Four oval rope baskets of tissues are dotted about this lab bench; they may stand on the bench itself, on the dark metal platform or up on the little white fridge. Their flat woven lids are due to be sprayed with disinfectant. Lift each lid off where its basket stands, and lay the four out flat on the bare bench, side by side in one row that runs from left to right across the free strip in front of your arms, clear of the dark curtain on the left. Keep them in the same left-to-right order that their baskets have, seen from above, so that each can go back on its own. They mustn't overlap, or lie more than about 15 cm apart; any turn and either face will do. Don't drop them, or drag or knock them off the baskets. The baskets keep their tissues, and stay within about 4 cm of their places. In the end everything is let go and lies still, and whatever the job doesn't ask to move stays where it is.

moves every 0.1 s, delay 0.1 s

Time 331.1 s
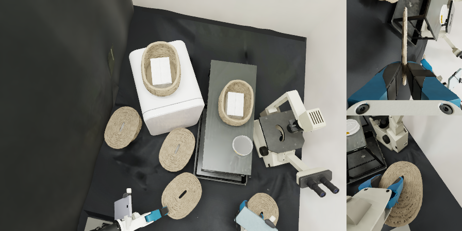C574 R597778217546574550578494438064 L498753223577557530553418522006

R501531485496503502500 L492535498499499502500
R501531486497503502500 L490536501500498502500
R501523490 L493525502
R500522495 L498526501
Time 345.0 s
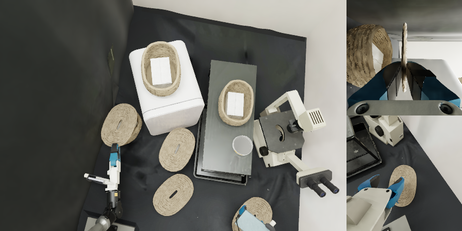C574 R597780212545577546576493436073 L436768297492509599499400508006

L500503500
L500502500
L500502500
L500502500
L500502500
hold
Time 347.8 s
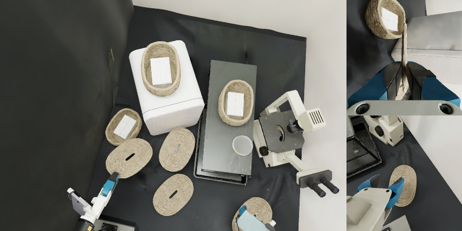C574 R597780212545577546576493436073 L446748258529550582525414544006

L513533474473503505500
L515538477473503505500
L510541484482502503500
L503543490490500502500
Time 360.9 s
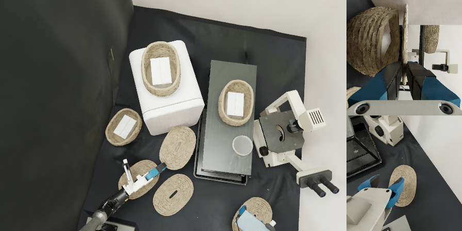C574 R597780212545577546576493436073 L497773271577515562512401510006

L502480499504501494495
L503480499503501495495
L503480499504501495495
L502484500503501496495
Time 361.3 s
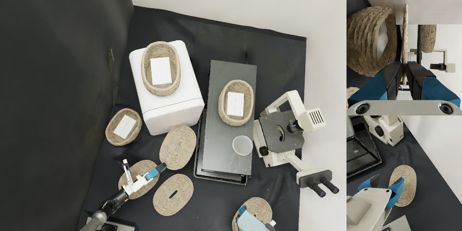C574 R597780212545577546576493436073 L497771271578513562510401508006

L502489500502500497495
L501493500
L500497501
hold
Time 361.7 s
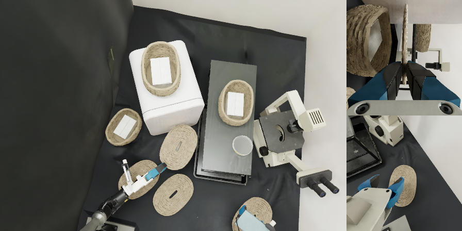C574 R597780212545577546576493436073 L497768271578510562507400507006

hold
hold
hold
hold
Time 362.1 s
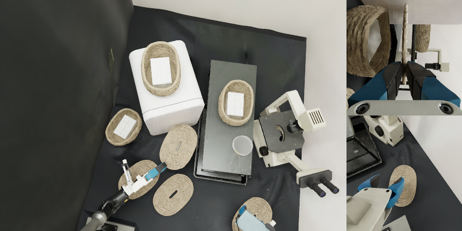C574 R597780212545577546576493436073 L498768271578510562507400507006

hold
L499489490503499498506
L498479480505498497500
L498473471507498496500
L499474468507499496500
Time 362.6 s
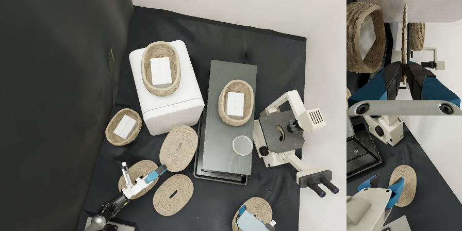C574 R597780212545577546576493436073 L498761266578503563503400502006

L502481466506501497500
L506486465505502498500
L510492464503504500500
L513496464503505501500
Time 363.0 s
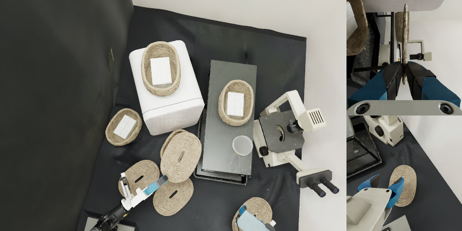C574 R597780212545577546576493436073 L500752253580494560497400494006

L515501464501506502500
L517504463501507503500
L519506464500508504500
L520508465500508505500
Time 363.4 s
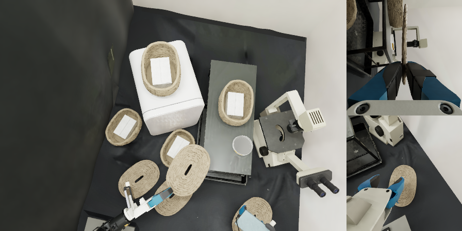C574 R597780212545577546576493436073 L507750240585492552496400491006

L521510465500508506500
L521510465500508506500
L522509466500508506500
L523509466499508506500
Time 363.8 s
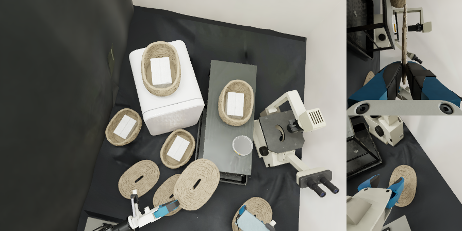C574 R597780212545577546576493436073 L514752227590497543500400492006

L525512468498508507500
L526516469497507508500
L527524473495506511500
L528531475494504513500
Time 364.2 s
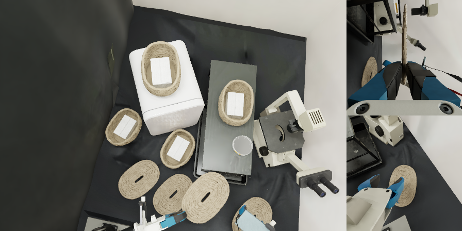C574 R597780212545577546576493436073 L522754216594503535505400494006

L527537479493503514500
L527540481492502514500
L525542484492501514500
L525542484492500514500
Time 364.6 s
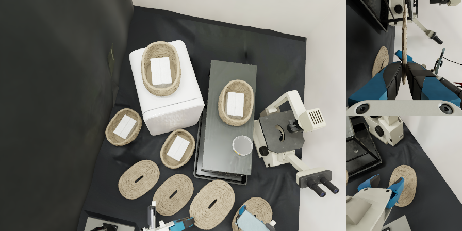C574 R597780212545577546576493436073 L530765210593518532518402503006

L523543486492499513500
L522544486492499513500
L515545490495500509500
L507546493498501506500
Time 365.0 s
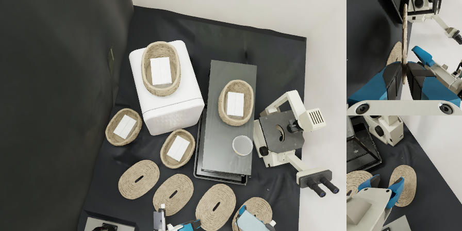C574 R597780212545577546576493436073 L537778206589532532530405511006

L500540495498501505500
L496532494498502505500
L494529494498502507500
L494528494499502507500
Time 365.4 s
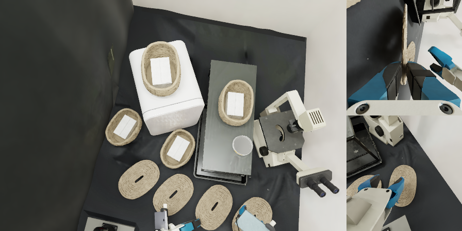C574 R597780212545577546576493436073 L537787206588536531533407514006

L494526495499502507500
L493531495499502508500
L492534494498502509500
L491535495497502510500
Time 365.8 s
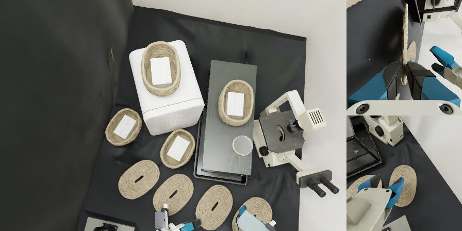C574 R597780212545577546576493436073 L537788206588536531534407513006

L490535495497501510500
L490536494497501510500
L489537494497502511500
L489538495497501511500
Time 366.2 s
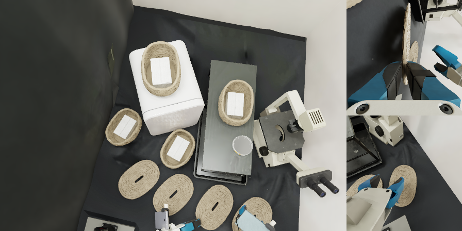C574 R597780212545577546576493436073 L537790206587537531535407513007

L489539495496501511500
L489538494497502511500
L489535495497501510500
L489533495497501510506
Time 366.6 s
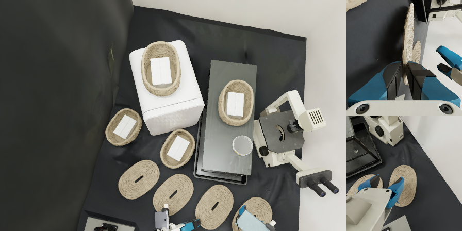C574 R597780212545577546576493436073 L537792205587539531536408514007

L489531495497501509500
L489530496497501509500
L489530496497501509500
L490527496498501508500
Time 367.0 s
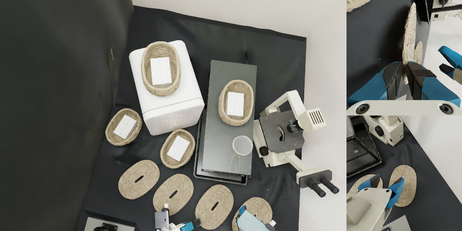C574 R597780212545577546576493436073 L537795205586541530538409515008

L491520496498501507500
L494513497499501504500
L496507498499501502506
L498502500
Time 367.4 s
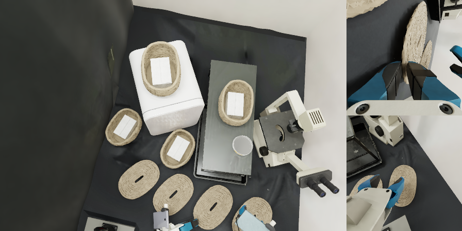C574 R597780212545577546576493436073 L535800204584546529544411516008

hold
L502497500
L502497501
L502497501
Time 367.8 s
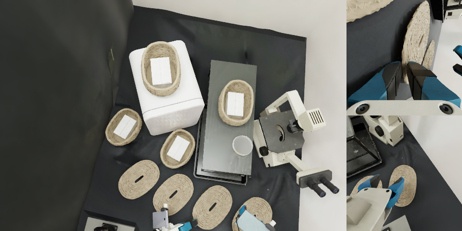C574 R597780212545577546576493436073 L534801204583547528544412516009

L502497501
L502497501
L502497501
L502497501
L501497501
L501497501501500499516
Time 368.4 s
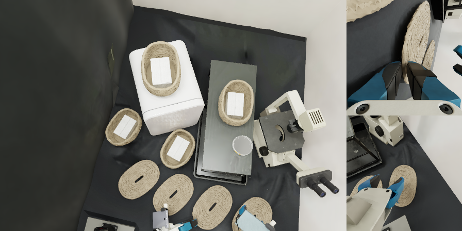C574 R597780212545577546576493436073 L534801204583547528544412516009

L501497500501500500516
L501497500501500500509
hold
hold
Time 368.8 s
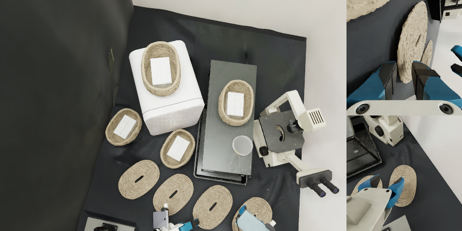C574 R597780212545577546576493436073 L535799204584546529543411515023

hold
L486500495
L473499491
L473485491
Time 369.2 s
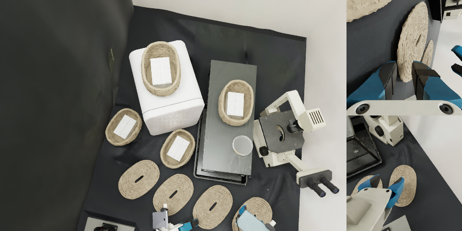C574 R597780212545577546576493436073 L531800203583547529544412516023

L479471494
L490459498501500497513
L498451500503500494513
L504446502503500491509
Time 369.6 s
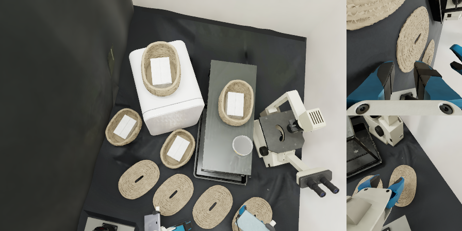C574 R597780212545577546576493436073 L524793201582549528546413517036

L506444502504500490500
L505458503503499492500
L504473503503499495500
L503483503502499496500
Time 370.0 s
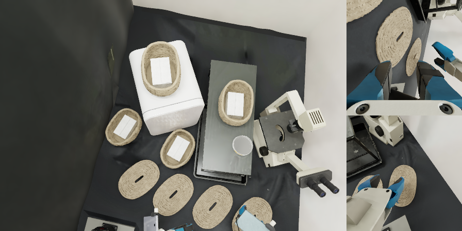C574 R597780212545577546576493436073 L525782201585544529542410515039

L504485502501499496500
L505484502501499496500
L504484502501499496500
L504486503502499496500
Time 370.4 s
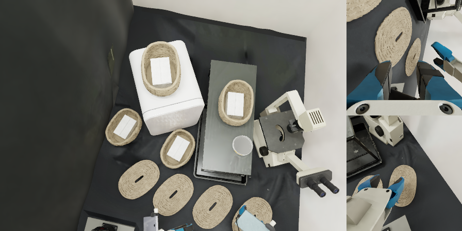C574 R597780212545577546576493436073 L525781201585544529541410515039

L502491503501499497500
L501494503
L501496502
L501497501
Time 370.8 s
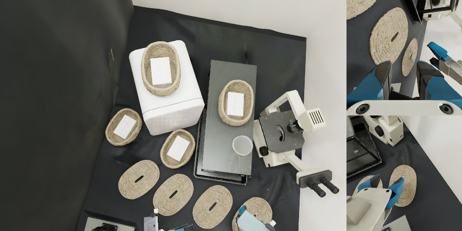C574 R597780212545577546576493436073 L526779201586542530539409514039

L501498501
hold
hold
hold
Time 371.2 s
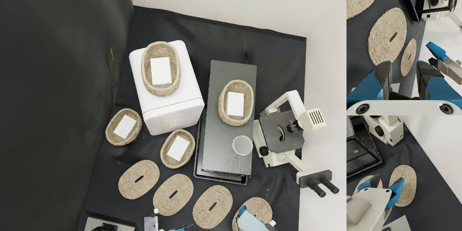C574 R597780212545577546576493436073 L526779201586541530539409514039

hold
hold
hold
hold
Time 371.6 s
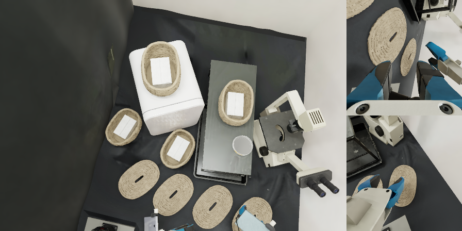C574 R597780212545577546576493436073 L526779201586541530538409514039

hold
hold
hold
hold
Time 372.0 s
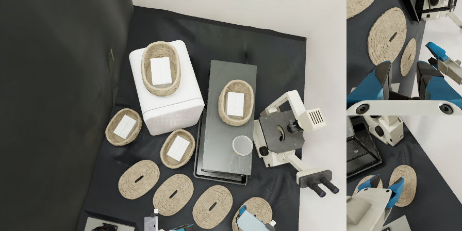C574 R597780212545577546576493436073 L526779201586541530538409514039

hold
hold
hold
hold
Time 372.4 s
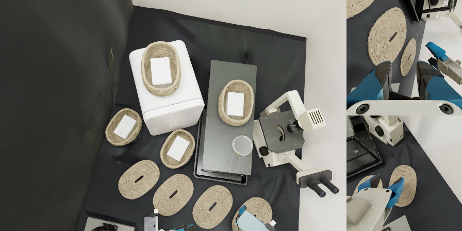C574 R597780212545577546576493436073 L526779201586541530538409514039

done
